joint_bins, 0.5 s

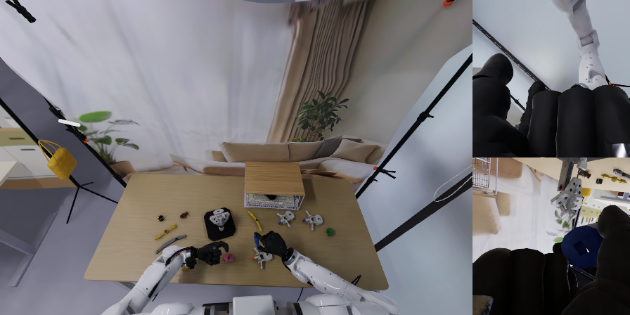R joints -86 -30 37 -105 -59 2 -51, 364 -91 190, 25 83 -50, -66 -23 -72, 53, tips -14 -111 213, 2 -175 207, -20 -127 106, -7 -125 94, 13 -116 90. L joints 85 -34 -51 -97 -74 9 -58, 279 98 292, -14 -51 85, 9 -86 -51, 36, tips -21 130 208, -3 173 204, -19 130 105, -5 128 94, 12 123 87. Camera -52 61 1270, 67 -4 -74, -5 -100 1

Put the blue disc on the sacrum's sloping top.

127 92 129 141 161 107 108 104 128 128 128 128 128 128 128 128 128 128 128 128 128 128 128 128 128 128 128 128 128 128 99 128 128 128 128 128 128 128 128 128 128 128 128 128 128 128
